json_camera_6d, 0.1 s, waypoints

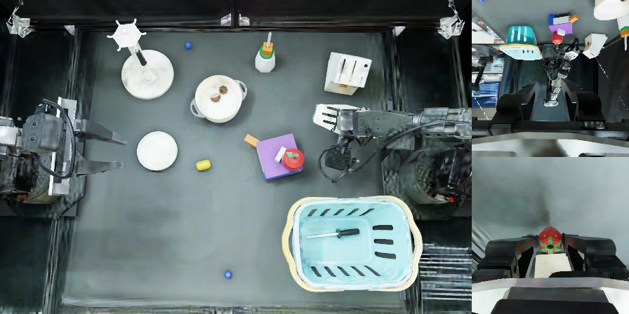R 263 -104 851, 9 -16 98, -96 -26 5, 26. L -202 -8 573, 89 10 45, 0 -98 21, 31. Camera 850, 0 -21 -98
{"right": {"position": [0.263, -0.104, 0.851], "rotation": [-0.252, 0.952, 0.176, -0.963, -0.264, 0.049], "gripper": 0.026}, "left": {"position": [-0.202, -0.008, 0.573], "rotation": [-0.457, 0.184, 0.870, 0.005, -0.978, 0.210], "gripper": 0.031}}

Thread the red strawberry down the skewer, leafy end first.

{"right": {"position": [0.258, -0.102, 0.839], "rotation": [-0.320, 0.936, 0.144, -0.946, -0.324, 0.003], "gripper": 0.000}, "left": {"position": [-0.202, -0.008, 0.573], "rotation": [-0.457, 0.188, 0.870, 0.002, -0.977, 0.212], "gripper": 0.031}}
